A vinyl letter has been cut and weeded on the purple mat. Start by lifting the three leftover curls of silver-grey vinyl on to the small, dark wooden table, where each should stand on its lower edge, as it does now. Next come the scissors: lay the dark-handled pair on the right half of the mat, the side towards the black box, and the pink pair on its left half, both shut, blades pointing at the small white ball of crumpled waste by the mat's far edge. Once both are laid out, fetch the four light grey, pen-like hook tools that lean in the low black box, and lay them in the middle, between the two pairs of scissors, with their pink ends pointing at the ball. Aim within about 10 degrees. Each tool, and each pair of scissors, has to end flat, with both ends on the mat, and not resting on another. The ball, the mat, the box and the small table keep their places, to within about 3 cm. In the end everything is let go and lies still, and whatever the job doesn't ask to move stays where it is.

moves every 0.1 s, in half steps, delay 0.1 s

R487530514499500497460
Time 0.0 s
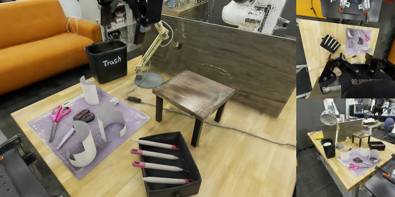C538 R484534341480598506425480563088e402431274

R473560527499500497460
R455604548498500490460
R441636563496502485462
R431654572495502482472
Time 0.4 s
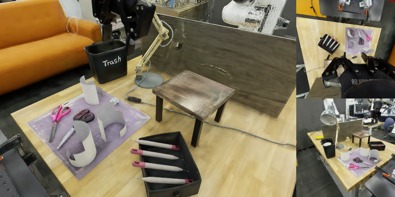C538 R480543344482598505423483562058e403431276

R428658573495502482483
R431656570496504480493
R437652568494504480500
R446638561496504480500
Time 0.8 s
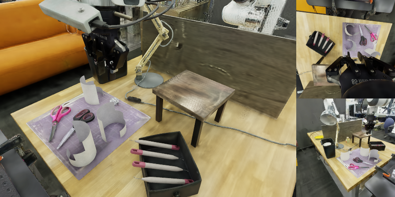C538 R469566355490600502422491562036e407432285

R455626557495502482500
R466600546497502488500
R477580538500502491500
R490548526
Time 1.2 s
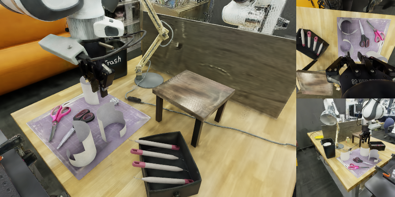C538 R460585363497600499422498563036e412436299

R503522517
R508506512
R510496513
R510496513
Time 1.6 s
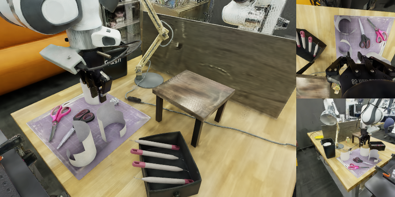C538 R458590364498600499422499563036e414438303

R509496510
R508498508
R505500504
hold
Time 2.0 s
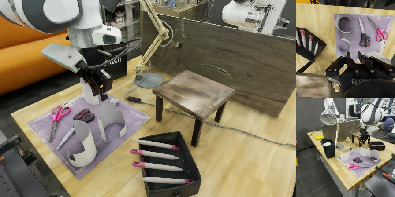C538 R459589365500600500423500563036e414438303

hold
hold
hold
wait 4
R499526502
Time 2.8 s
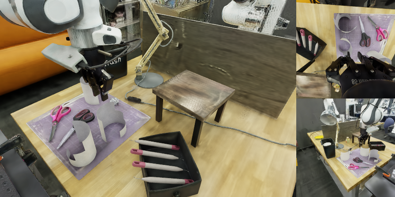C538 R460589366500600500423500563036e414438304

R500552504499502502500
R500572504
R500582504
R500574504
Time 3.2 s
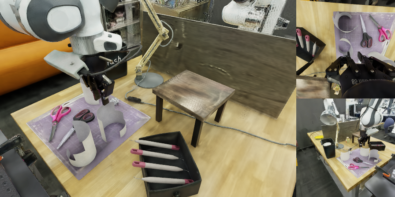C538 R460595365500600500422500563036e416441308

R499560506
R501536507
R501516507
R502502505
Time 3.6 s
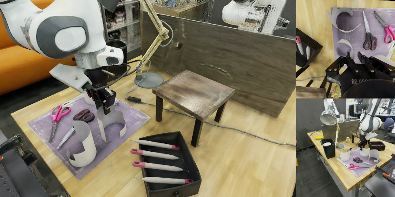C538 R459604366500600499423501563036e421445315

R500496504
R499496502502502501464
R497496501502500501464
R498496499502500501467
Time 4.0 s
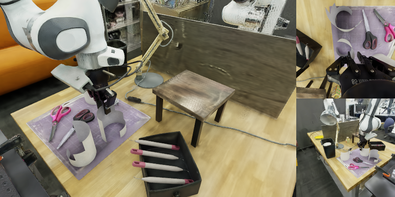C538 R460605366500600499424500565027e421446315

R498496499500498500478
R499496497500498500489
R499496497
R499478497
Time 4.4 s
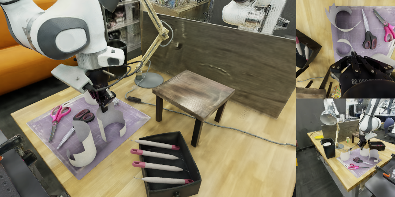C538 R460605367499600500424500565003e421446315

R499460497
R502424496
R501394492
R507378490
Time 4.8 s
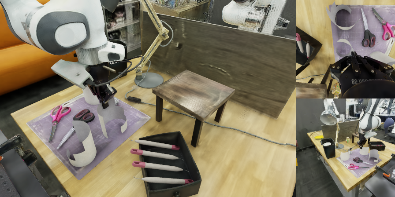C538 R461600368500600501424499564003e419444312

R509374489
R513394486
R513414486
R509448484494500499496
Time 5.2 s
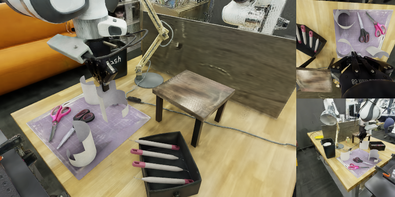C538 R463583370500600503424498565003e413437302

R505474485494500499496
R502492486493500501496
R500500485491500500496
R500500485491500500496
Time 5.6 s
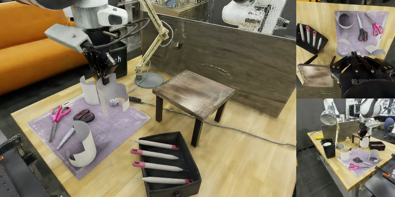C538 R464578369500600503424498565003e411435298

R501500487491500500496
R501498492
hold
hold
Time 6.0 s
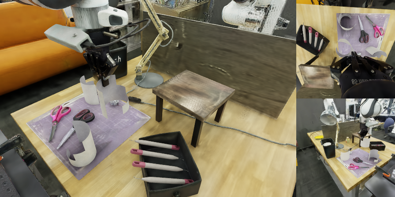C538 R464579368499600500423499564003e411435298

hold
hold
hold
hold
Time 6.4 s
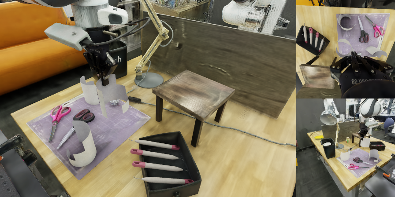C538 R464578368499600499424500565003e411435298

hold
R510472502
R517444506
R555412518
R586392528503502499496
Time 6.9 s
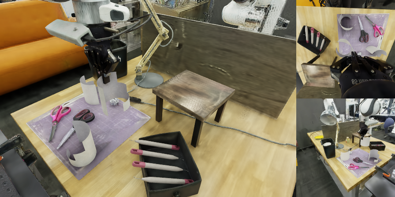C538 R466575368499600499424500565003e411435297

R623398538
R647414544
R664442549502498501496
R673468560499498502496
